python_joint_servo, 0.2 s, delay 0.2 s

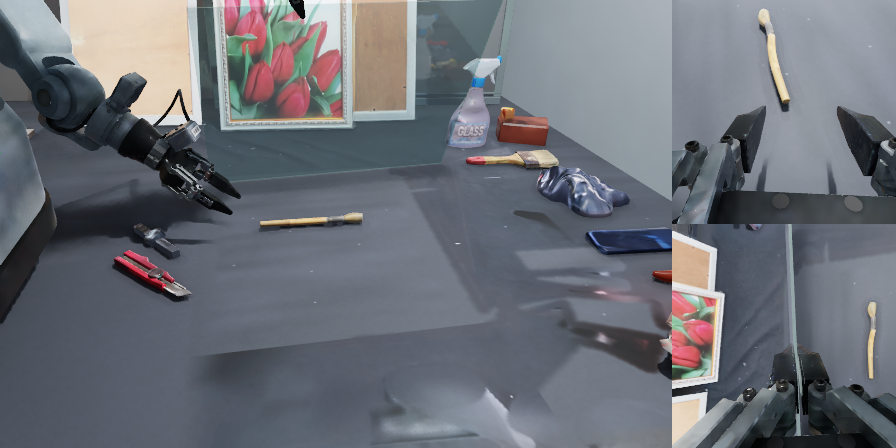R joints 0 88 -54 90 131 0 66, 443 260 348, 35 43 -83, 5 -90 -44, 3. L joints 86 -49 9 -88 -32 -12 -19, 309 209 61, 78 -20 -59, -24 -97 0, 56. Camera 352 -604 460, 14 86 -49, 99 -16 0
right.servo_j([-0.004, 1.534, -0.948, 1.563, 2.285, 0.000, 1.150])
right.gripper.move(0.003)
left.servo_j([1.507, -0.861, 0.162, -1.531, -0.563, -0.214, -0.338])
left.gripper.move(0.056)

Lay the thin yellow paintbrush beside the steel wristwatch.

right.gripper.move(0.000)
left.servo_j([1.465, -1.009, 0.118, -1.521, -0.572, -0.146, -0.492])
left.gripper.move(0.058)
